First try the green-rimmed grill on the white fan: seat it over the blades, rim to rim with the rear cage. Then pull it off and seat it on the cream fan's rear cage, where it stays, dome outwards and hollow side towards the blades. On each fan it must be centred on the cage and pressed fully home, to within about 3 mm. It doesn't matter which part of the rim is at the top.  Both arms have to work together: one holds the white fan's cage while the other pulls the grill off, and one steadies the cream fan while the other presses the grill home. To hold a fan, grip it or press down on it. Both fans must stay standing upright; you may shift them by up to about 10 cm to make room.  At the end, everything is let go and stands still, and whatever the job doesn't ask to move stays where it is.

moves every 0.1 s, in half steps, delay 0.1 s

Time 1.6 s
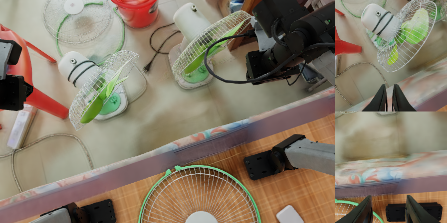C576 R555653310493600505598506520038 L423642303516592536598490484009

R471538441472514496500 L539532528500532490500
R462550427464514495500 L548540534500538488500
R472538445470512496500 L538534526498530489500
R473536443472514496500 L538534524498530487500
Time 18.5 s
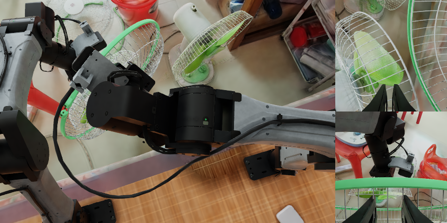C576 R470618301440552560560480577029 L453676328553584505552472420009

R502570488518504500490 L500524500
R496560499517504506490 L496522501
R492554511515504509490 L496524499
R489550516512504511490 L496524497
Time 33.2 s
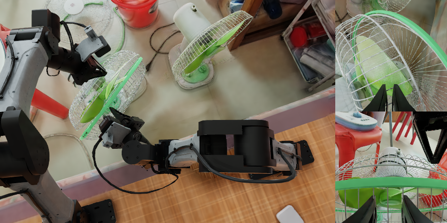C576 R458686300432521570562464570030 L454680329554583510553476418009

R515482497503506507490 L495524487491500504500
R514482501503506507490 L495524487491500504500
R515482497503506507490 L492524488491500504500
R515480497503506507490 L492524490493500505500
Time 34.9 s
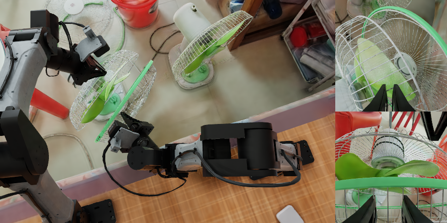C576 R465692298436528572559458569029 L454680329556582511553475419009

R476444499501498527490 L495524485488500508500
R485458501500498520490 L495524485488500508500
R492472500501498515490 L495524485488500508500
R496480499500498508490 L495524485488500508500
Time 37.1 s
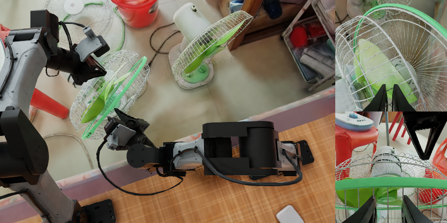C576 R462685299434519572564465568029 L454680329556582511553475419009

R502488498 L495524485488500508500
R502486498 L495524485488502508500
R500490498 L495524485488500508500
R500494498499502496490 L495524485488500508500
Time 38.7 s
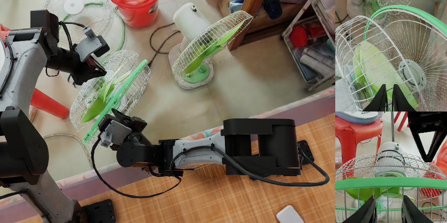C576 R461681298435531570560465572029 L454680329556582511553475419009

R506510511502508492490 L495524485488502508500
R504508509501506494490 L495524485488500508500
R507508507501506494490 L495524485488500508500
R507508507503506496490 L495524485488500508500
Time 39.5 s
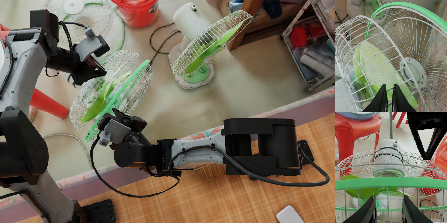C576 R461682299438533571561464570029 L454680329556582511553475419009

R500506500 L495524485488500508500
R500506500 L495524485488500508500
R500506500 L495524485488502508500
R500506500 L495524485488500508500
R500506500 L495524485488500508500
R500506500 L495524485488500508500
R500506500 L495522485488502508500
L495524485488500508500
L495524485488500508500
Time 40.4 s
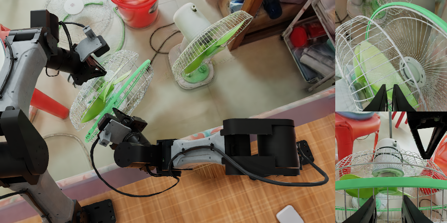C576 R462682299438533571561464570029 L454680329556582511553475419009

L495524485488500508500
L495524485488502508500
L495524485488500508500
L495524485488500508500
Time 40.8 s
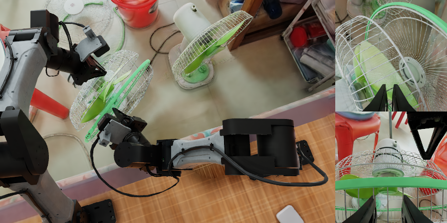C576 R461682299438533571561464570029 L454680329556582511553475419009

R499508504 L495524485488502508500
R497514505 L495524485488500508500
R496518509 L495524485488500508500
R494520509 L495524485488500508500
R493516507 L495524485488502508500
R489512506499498504490 L495524485488500508500
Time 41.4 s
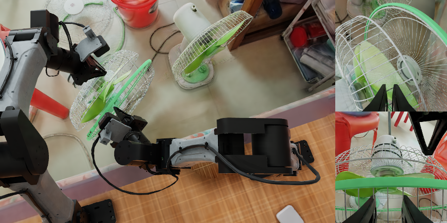C576 R462686301439533572562462569029 L454680329556582511553475419009

R487512504 L495524485488500508500
R485510503 L495524485488502508500
R487504502 L495524485488500508500
R485502501 L495524485488500508500
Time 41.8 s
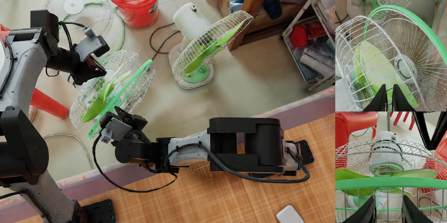C576 R462689302440533573562462569029 L454680329556582511553475419009

R484502501499496506490 L495524485488502508500
R484502501499496506490 L495524485488502508500
R482500500497496504490 L495524485488500508500
R480492500497496504490 L495524485488500508500
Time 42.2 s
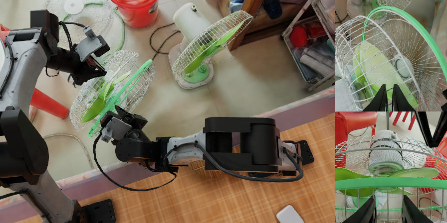C576 R461690303440532573563462568029 L454680329556582511553475419009

R480488500497496504490 L495524485488500508500
R482492496497494504490 L495524485488500508500
R489500496498494500490 L495524485488500508500
R491502494 L495524485488502508500
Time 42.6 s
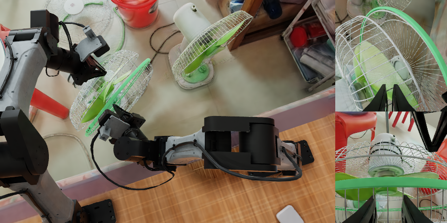C576 R460689304440531573564463568029 L454680329556582511553475419009

R491502494 L495524485488502508500
R491500494 L495524485488500508500
R491500494 L495524485488500508500
R493500496 L495524485488502508500
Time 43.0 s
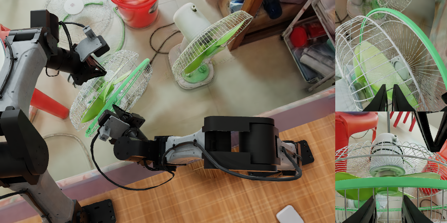C576 R459689303439532572562463569029 L454680329556582511553475419009

R496500499 L495524485488500508500
L495524485488502508500
L495524485488500508500
L495524485488500508500
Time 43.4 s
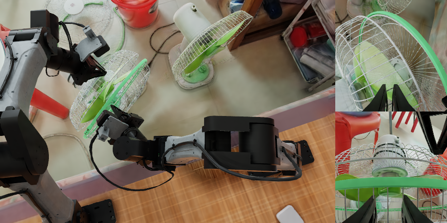C576 R458689303438532571562464570029 L454680329556582511553475419009

L495524485488502508500
L495524485488502508500
L495524485488500508500
L495524485488500508500
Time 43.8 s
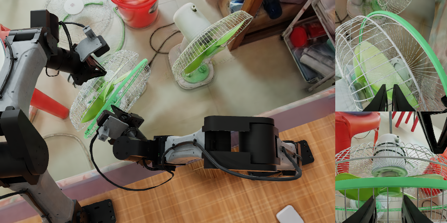C576 R459689303438532572562464570029 L454680329556582511553475419009

L495524485488502508500
R498496502 L495524485488502508500
R493494503502500502490 L495524485488502508500
R491492506 L495524485488500508500
R488492508 L495524485488500508500
R486490507 L495524485488500508500
R487490505 L495524485488502508500
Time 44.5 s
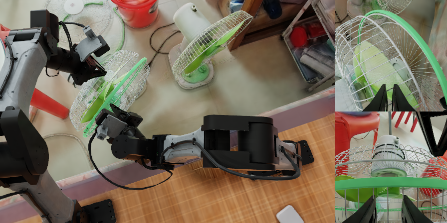C576 R458689304438532572562463569029 L454680329556582511553475419009

R487492502 L495524485488500508500
R489496502 L495524485488500508500
R491496502 L495524485488502508500
R491494502500498502490 L495524485488502508500
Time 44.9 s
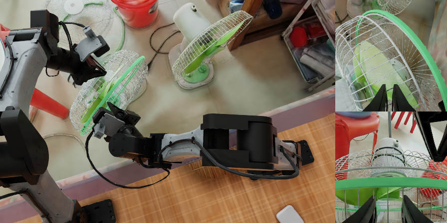C576 R456688305438531572562463569029 L454680329556582511553475419009

R492494500 L495524485488500508500
R492494498 L495522485488500508500
R492494498 L495524485488500508500
R494492499 L495524485488500508500
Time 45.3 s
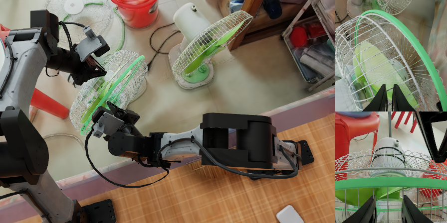C576 R456688305438532572562463569029 L454680329556582511553475419009

R494492499 L495524485488500508500
R494492499 L495524485488500508500
R496492499 L495524485488502508500
R496492499 L495524485488500508500
R496492499 L495524485488502508500
R496492499 L495524485488500508500
R496492499 L495524485488500508500
R496492499 L495524485488502508500
R496492499 L495524485488500508500
R494492501 L495524485488500508500
R490492500503500505490 L495524485488500508500
R490492500 L495524485488502508500
R490490500 L495524485488502508500
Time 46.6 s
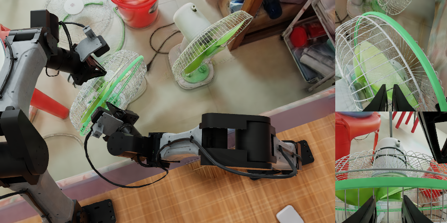C576 R455689305438532572561462570029 L454680329556582511553475419009

R492488500 L495524485488500508500
R492490500501502506490 L495524485488500508500
R494492501501502506490 L495524485488500508500
R494494501 L495524485488500508500
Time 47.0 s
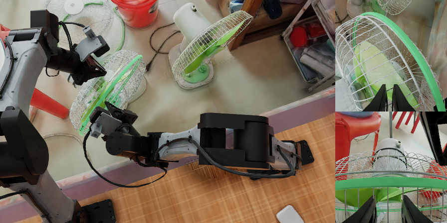C576 R454688305438532572561462570029 L454680329556582511553475419009

R495496503 L495524485488500508500
R495496503 L495524485488502508500
R496498501 L495524485488502508500
R496498501 L495524485488500508500
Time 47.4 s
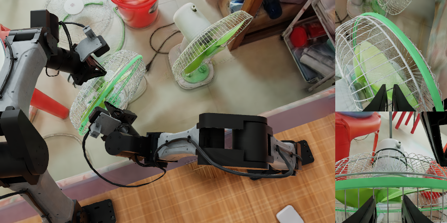C576 R454689306438531572561462569029 L454680329556582511553475419009

R495496505499500506490 L495524485488500508500
R495494505 L495524485488500508500
R495494505499500506490 L495524485488502508500
R495494505 L495524485488500508500
R495494505 L495524485488502508500
R497496504 L495524485488500508500
R497496504 L495524485488500508500
R497496504 L495524485488500508500
R498496502 L495524485488500508500
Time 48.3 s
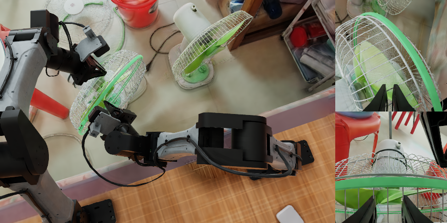C576 R453688306438531572561462569029 L454680329556582511553475419009

R498496502 L495524485488502508500
L495524485488500508500
L495524485488500508500
L495524485488500508500
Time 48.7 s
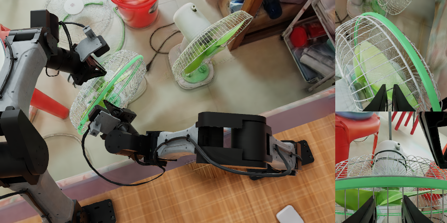C576 R453688307438530572562463569029 L454680329556582511553475419009

L495524485488502508500
L495524485488502508500
L495524485488500508500
R501498496 L495524485488500508500
R501498494 L495524485488500508500
R501498494502498502490 L495524485488502508500
R502496492 L495524485488500508500
R502496492 L495524485488502508500
R504496493504500503490 L495524485488500508500
R504494493 L495524485488500508500
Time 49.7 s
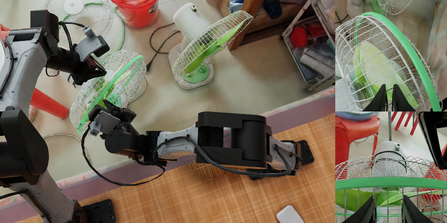C576 R453688307437530572562463569029 L454680329556582511553475419009

R504494493503498505490 L495524485488502508500
R504494493 L495524485488502508500
R504494493 L495524485488502508500
R504496493504498503490 L495524485488500508500
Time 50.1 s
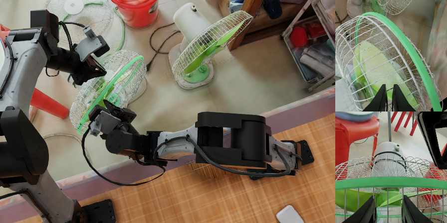C576 R453688307437529572563463569029 L454680329556582511553475419009

R504496493 L495524485488500508500
R503498495504498503490 L495524485488500508500
R500500498 L495524485488502508500
L495524485488502508500
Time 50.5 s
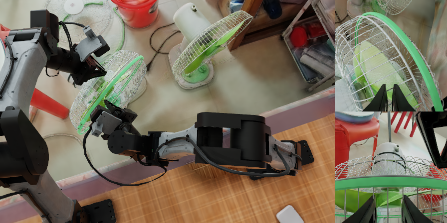C576 R453688306436527572563464569029 L454680329556582511553475419009

R498502502504500501490 L495524485488500508500
L495524485488500508500
L495524485488500508500
L495524485488502508500
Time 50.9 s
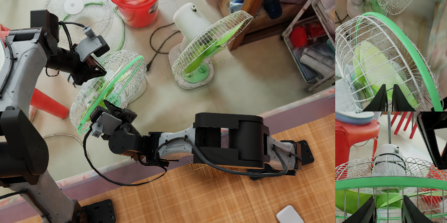C576 R453688307436526572563463569029 L454680329556582511553475419009

L495524485488500508500
L495524485488502508500
L495524485488502508500
L495524485488500508500
L495524485488500508500
L495524485488500508500
L495524485488502508500
L495524485488500508500
L495524485488500508500
L495524485488500508500
R507498495502498502490 L495524485488502508500
R510498492503496505490 L495524485488500508500
R515496489505494505490 L495524485488502508500
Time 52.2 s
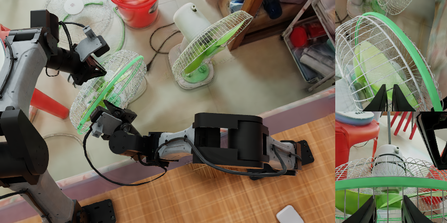C576 R453688307436525572563464569029 L454680329556582511553475419009

R511494488505494503490 L495524485488500508500
R507492487504496501490 L495524485488500508500
R504492489 L495524485488500508500
R502492488 L495524485488502508500
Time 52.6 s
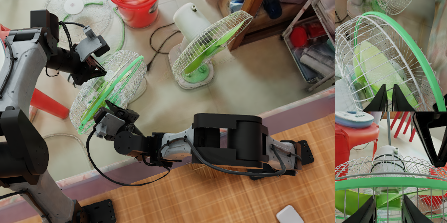C576 R454688306434523572563465569029 L454680329556582511553475419009

R502492488 L495524485488502508500
R500490490 L495524485488500508500
R500490490508496502490 L495524485488500508500
R500490490509494504490 L495524485488502508500
R500490490513492509490 L495524485488502508500
R499488494512492513490 L495524485488502508500
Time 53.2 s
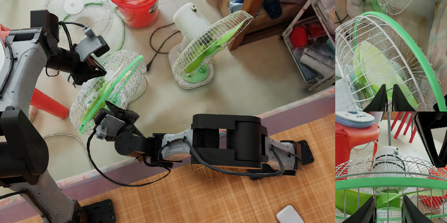C576 R454688306433521572562463569029 L454680329556582511553475419009

R497484495510492512490 L495524485488500508500
R494480499508494512490 L495524485488500508500
R492478500506494509490 L495524485488500508500
R490474500506494511490 L495524485488502508500
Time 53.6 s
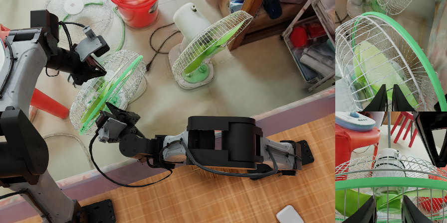C576 R455689305432518571562462568029 L454680329556582511553475419009

R490474500506494511490 L495524485488502508500
R492474500504494511490 L495524485488500508500
R492472500504494511490 L495524485488500508500
R492472500504494511490 L495524485488500508500
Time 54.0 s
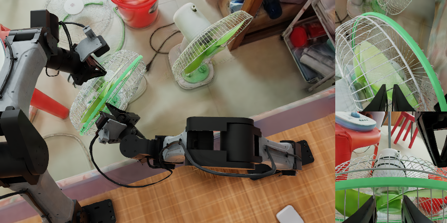C576 R454689305432517571562461568029 L454680329556582511553475419009

R492472500504494511490 L495524485488500508500
R491472502504496511490 L495524485488502508500
R491472502502496513490 L495524485488502508500
R491472502502496511490 L495524485488500508500
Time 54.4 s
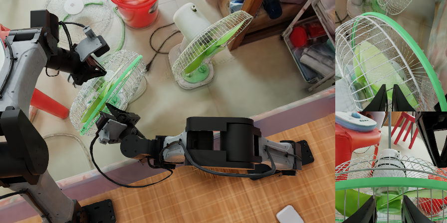C576 R454689305432516571561460568029 L454680329556582511553475419009

R491474502502496511490 L495524485488500508500
R494476501502498511490 L495524485488502508500
R494478499500498510490 L495524485488502508500
R494478499500498508490 L495524485488502508500
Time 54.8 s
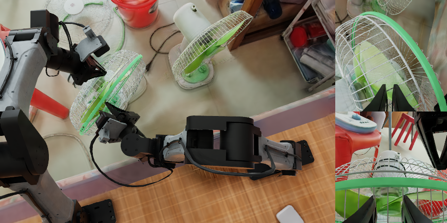C576 R454688305431516570561461569030 L454680329556582511553475419009

R494478499500498508490 L495524485488500508500
R496478499500500508490 L495524485488500508500
R496480499500500510490 L495524485488500508500
R496480499500500510490 L495524485488500508500
